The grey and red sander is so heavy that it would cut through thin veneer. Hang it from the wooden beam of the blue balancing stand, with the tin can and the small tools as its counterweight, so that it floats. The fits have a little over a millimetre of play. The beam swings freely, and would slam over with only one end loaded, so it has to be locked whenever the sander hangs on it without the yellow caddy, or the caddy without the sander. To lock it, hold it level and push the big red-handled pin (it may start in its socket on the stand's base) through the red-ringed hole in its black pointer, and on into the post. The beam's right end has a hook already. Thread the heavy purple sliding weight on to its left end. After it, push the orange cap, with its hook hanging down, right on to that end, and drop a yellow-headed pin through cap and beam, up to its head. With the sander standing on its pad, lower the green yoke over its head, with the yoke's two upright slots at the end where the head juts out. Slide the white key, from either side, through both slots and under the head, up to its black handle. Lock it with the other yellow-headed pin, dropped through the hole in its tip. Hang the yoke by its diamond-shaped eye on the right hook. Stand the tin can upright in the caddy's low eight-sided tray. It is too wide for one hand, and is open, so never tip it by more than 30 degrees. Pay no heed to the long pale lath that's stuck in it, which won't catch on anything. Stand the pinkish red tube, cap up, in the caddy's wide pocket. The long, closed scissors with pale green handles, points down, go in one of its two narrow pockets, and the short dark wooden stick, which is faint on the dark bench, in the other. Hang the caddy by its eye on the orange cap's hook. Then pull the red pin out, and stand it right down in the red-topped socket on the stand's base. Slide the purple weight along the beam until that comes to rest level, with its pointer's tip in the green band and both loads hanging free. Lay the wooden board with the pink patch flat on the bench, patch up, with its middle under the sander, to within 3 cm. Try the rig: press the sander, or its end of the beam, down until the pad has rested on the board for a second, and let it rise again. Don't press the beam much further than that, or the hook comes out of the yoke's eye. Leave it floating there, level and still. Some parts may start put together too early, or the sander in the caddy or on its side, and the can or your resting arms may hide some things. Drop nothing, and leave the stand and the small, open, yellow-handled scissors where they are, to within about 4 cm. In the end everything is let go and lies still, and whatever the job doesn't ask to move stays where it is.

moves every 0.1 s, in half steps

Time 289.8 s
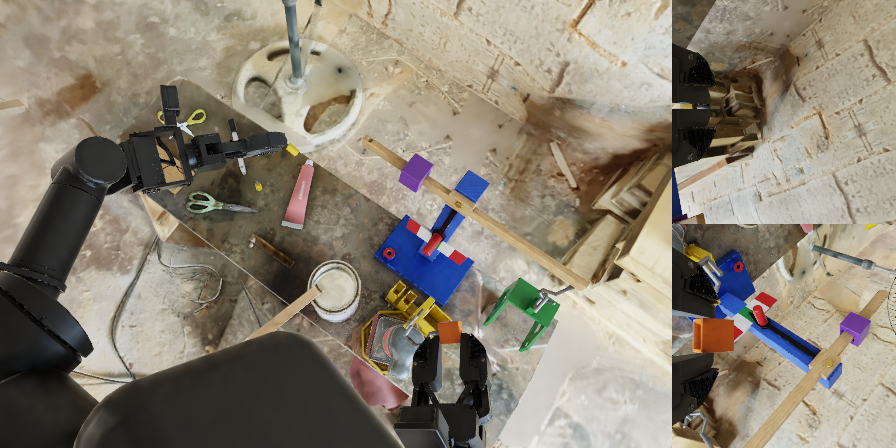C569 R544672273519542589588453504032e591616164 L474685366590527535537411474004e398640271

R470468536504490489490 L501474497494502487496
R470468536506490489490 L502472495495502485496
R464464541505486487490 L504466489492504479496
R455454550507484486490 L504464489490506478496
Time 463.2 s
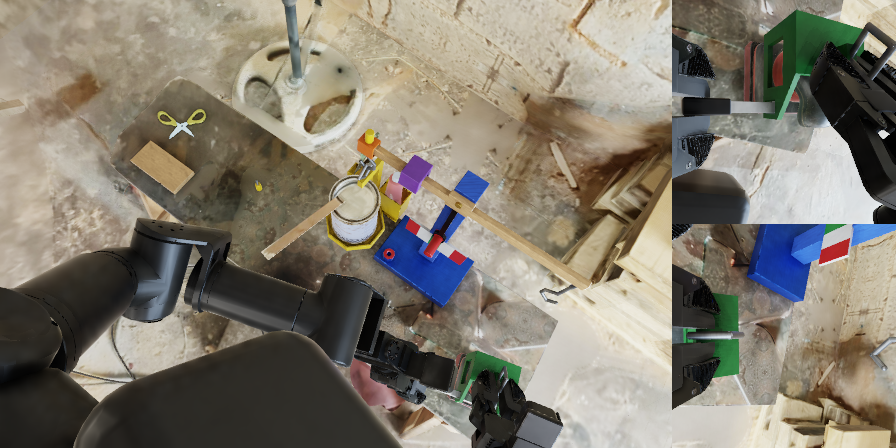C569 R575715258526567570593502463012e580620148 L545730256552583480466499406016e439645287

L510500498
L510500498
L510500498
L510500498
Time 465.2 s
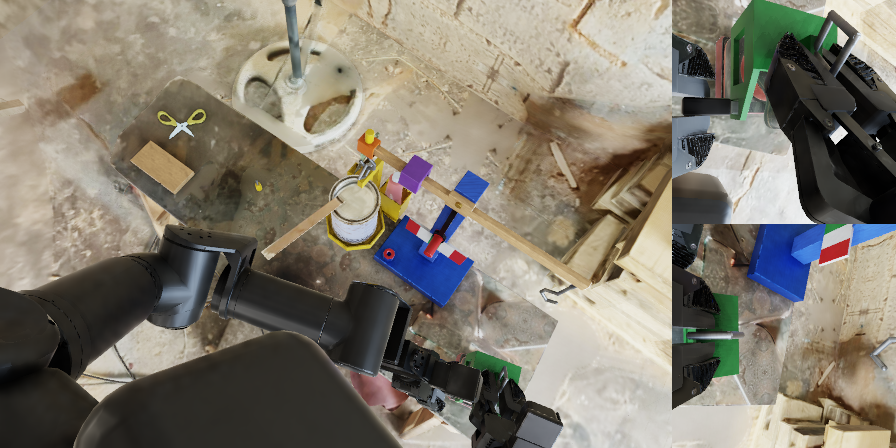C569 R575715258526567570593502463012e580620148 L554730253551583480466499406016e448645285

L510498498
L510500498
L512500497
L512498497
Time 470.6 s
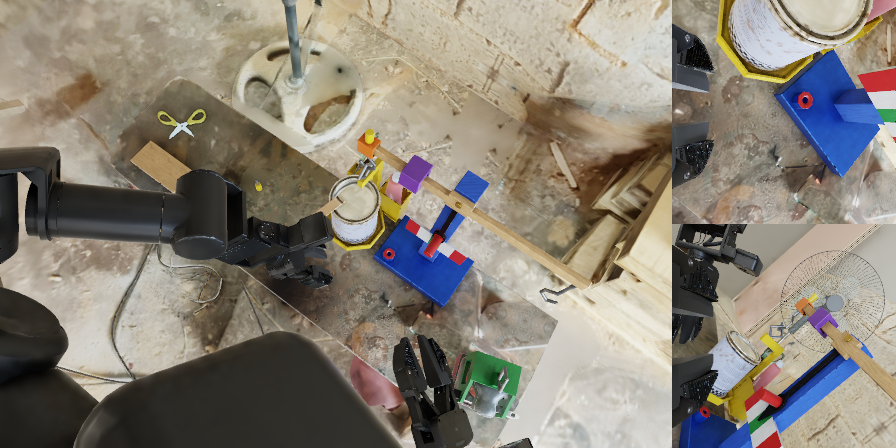C569 R532688274475501597571568518035e563635147 L495723316551585510523498403028e395619299

R490502511515490513500 L442508560501486502500e481466511
R495502509509494509500 L460506537501490502500e490474511
R495504509509494509500 L461506536500490504500
R488500508512492512500 L457504545499488503500
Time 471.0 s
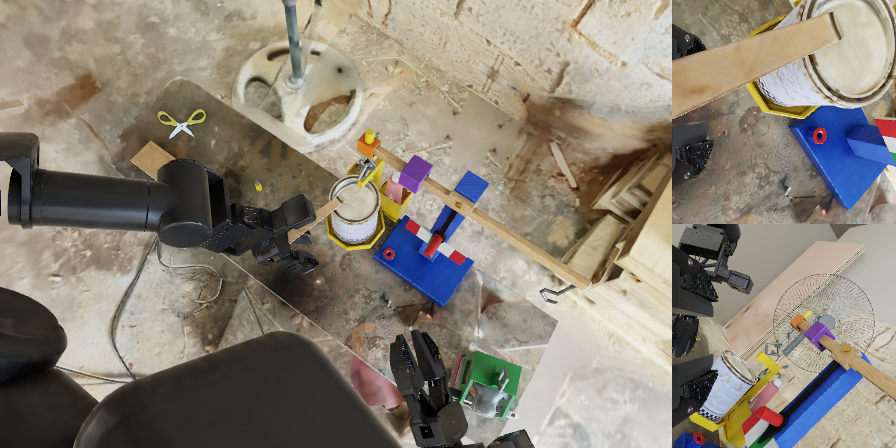C569 R530687275471491595565571527035e560638151 L488725323550586514529498404028e393615300

R487502510515490513500 L445506561501486502500
R494504507509494509500 L462504537501490502500
R495506509509494509500 L461506534501490502500
R488502508512490512500 L454506544500488500500
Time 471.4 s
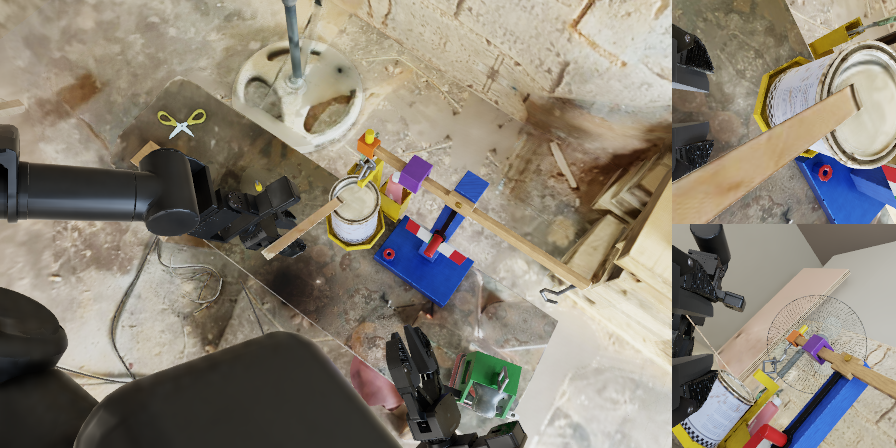C569 R527687277466478591555574538035e556643156 L479725333548586519538499407028e390612300

R486502513515490513500 L439508557501486502500
R495504509509494509500 L461504536499490503500e497482508
R493504510509494509500 L463504535499490503500e500484509
R491500509512492512500 L458504546501488502500
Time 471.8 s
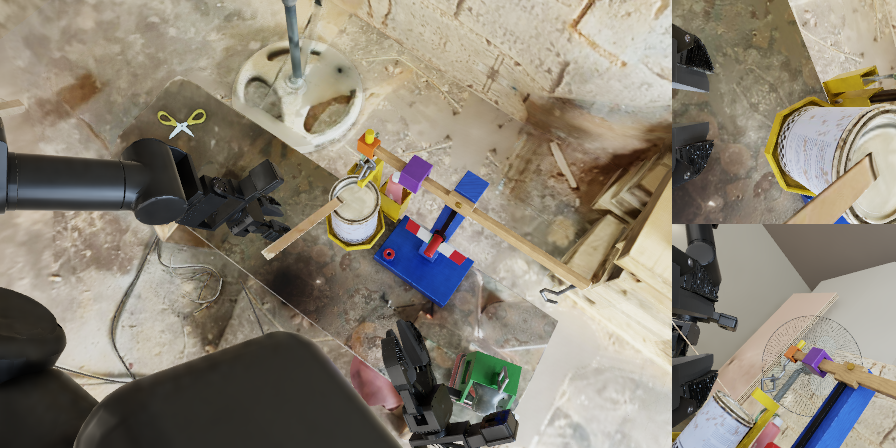C569 R525686278463469587548574547035e553646162 L472726340546586521544498410028e389609301

R486500513514490516500 L442506560501486502500
R494506507509494509500 L462504537501490502500
R495506509508494507500 L462502537501490502500
R493502508511492510500 L456504543500488500500
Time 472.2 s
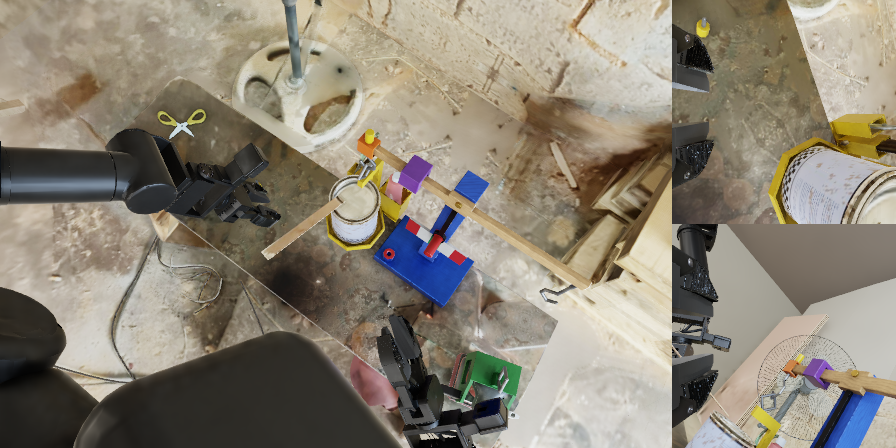C569 R522686280461456581537573557035e548650170 L463727350543586526552499415028e389608301

R490500511512492512500 L442506556501486502500
R495504509506496508500 L460504537501490502500
R501506506502498504500 L468502530501492502500
R501502502504496503500 L470504530500492500500
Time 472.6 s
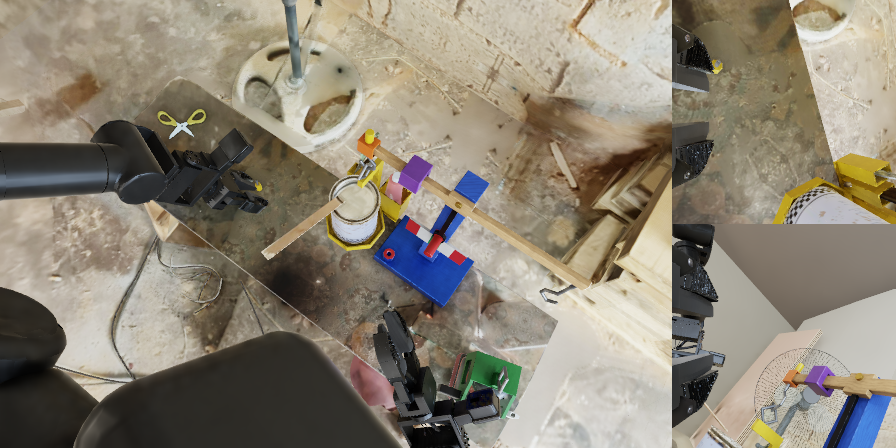C569 R520686281461450578531572562035e545652177 L456727357541587529557500418028e388607301

R500500504 L467504533500492500500
R500502504504498503500 L476502524500492500500
L481502520498494501500
R502502504 L487502515
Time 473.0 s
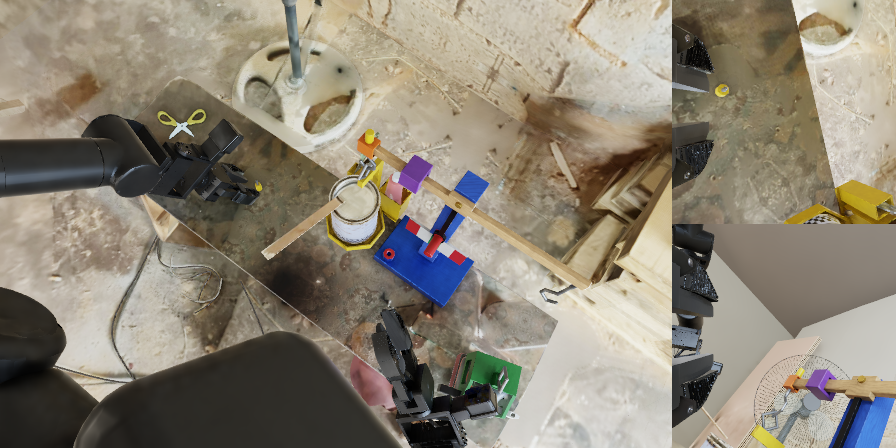C569 R519685281461447575528571564035e544652180 L450728363539587530562500421028e389607301

R504502503 L489500514501496502500
L492500511
L493500510
L493500510500498500500
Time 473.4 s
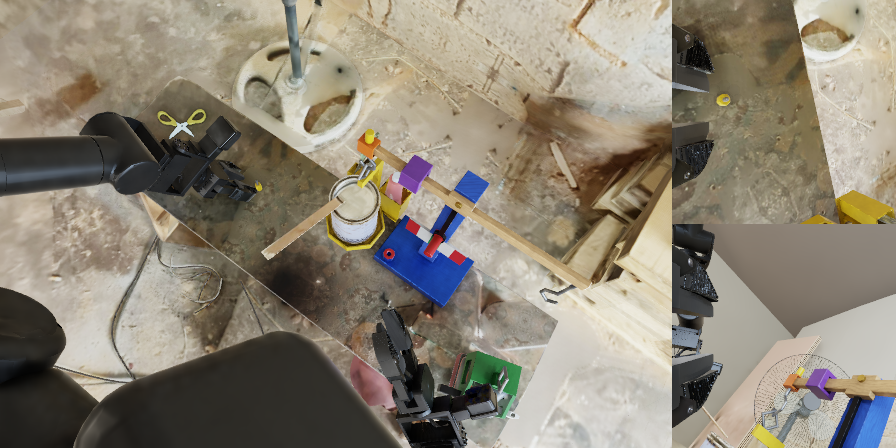C569 R519686281460448575528571564035e544652180 L449728365538587531563500423028e389608301

L493500510
L493500508
L493500508500498500500
L496498506
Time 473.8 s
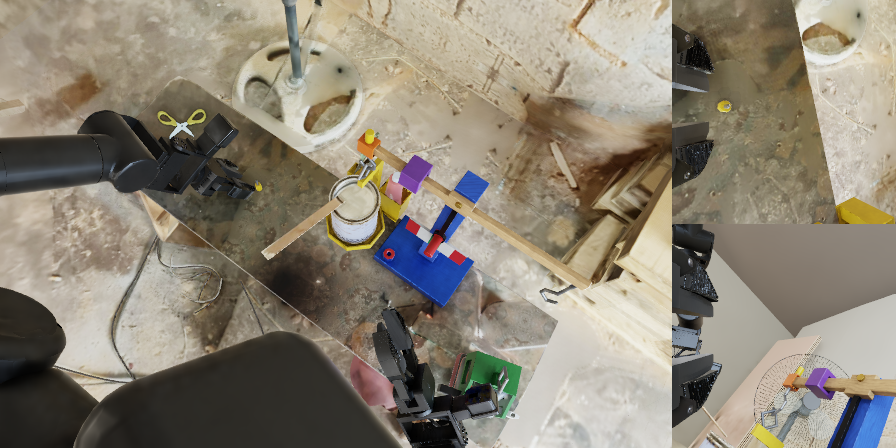C569 R520686282461448575528571564035e544652180 L447728366537587532564501423028e389608301

L500498504
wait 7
L507516506
L512530512501498497500
L512524507
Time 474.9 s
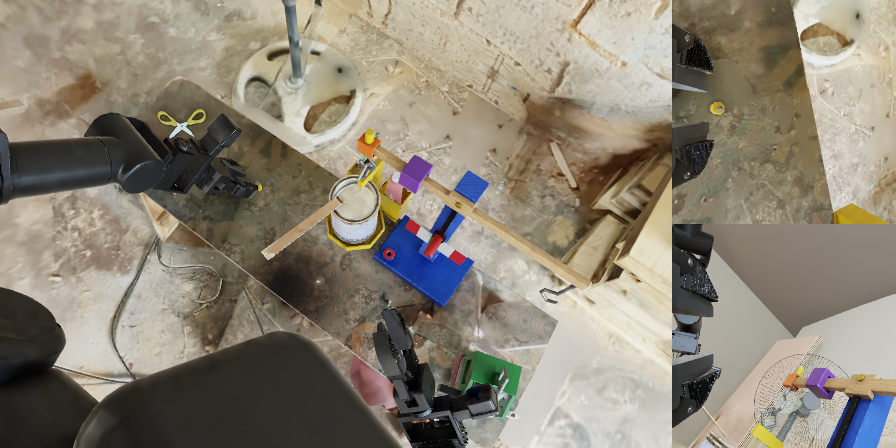C569 R520686282461448575528571564035e544652180 L449731368538587532565500424028e391611301

L507520506
L508522507
L511524506
L509518505
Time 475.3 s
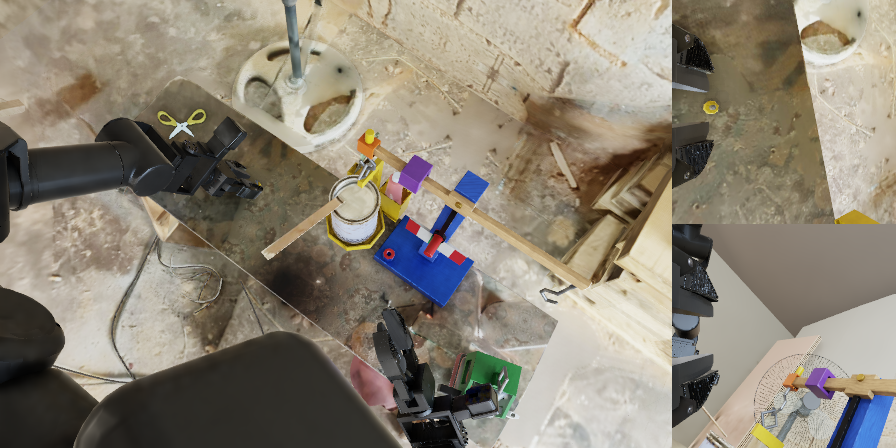C569 R520686282461448575528571564035e544652180 L451736369538587533565500424028e395615301

L504510505
L502508504
L504510503
L504510503
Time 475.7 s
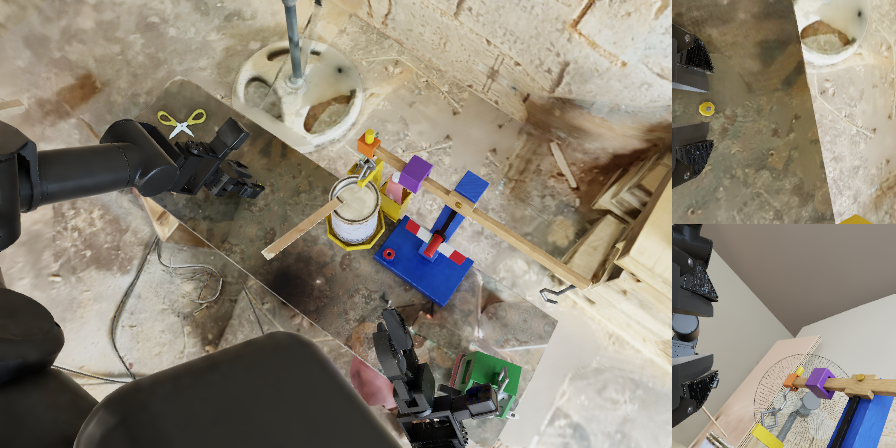C569 R520686282461448575528571564035e544652180 L451737370538587533565500424028e397617302

L505510502
L504510503
L504510500
L503506501
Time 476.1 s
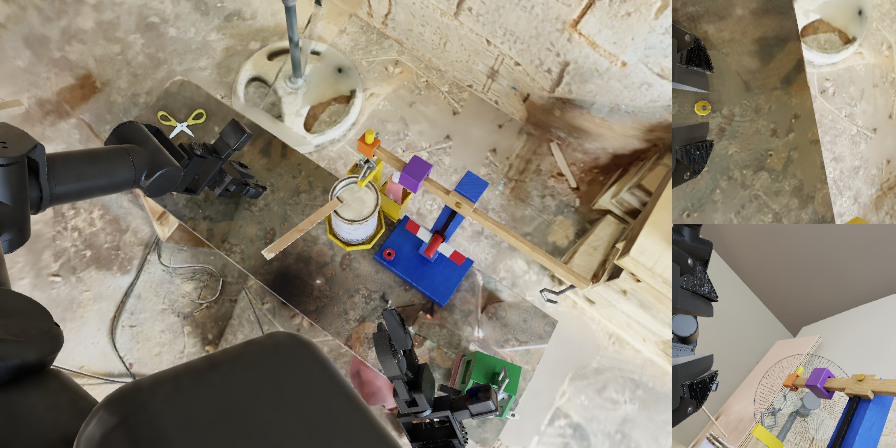C569 R520686282461448575528571564035e544652180 L452739371538587533565500424028e398619302

hold
hold
hold
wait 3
L499500498500500500472
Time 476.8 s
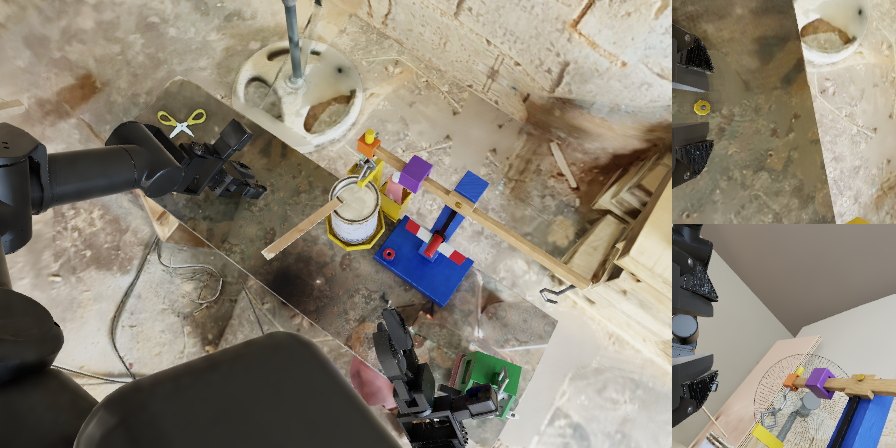C569 R520686282461448575528571564035e544652180 L452739371538587533565500424024e399619302

L499500498500500500472
L499500498500500500480
L499502498
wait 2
L497482499
